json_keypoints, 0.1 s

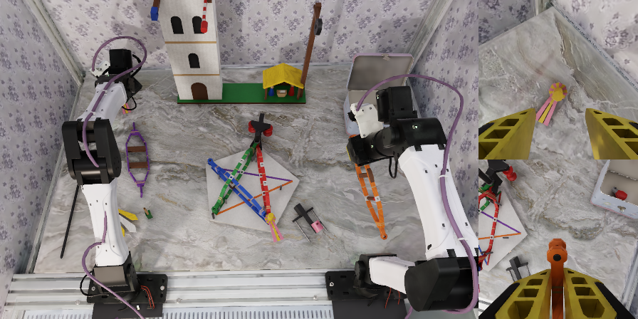R 276 -277 217, 40 12 -91, 29 -96 0, 10. L 592 388 79, 55 36 -76, 71 -67 19, 50. Camera -152 2 953, 49 1 -87, -1 -100 -2
{"right": {"points": [227.7, -291.4, 325.6, 271.6, -263.1, 216.6, 280.2, -291.5, 216.7]}, "left": {"points": [526.1, 344.7, 169.8, 616.8, 364.3, 86.0, 566.6, 411.7, 72.3]}}

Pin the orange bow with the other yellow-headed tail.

{"right": {"points": [227.7, -291.4, 325.6, 273.1, -267.7, 216.6, 278.9, -286.8, 216.7]}, "left": {"points": [536.6, 352.4, 153.6, 626.1, 373.0, 68.8, 576.0, 420.4, 56.4]}}
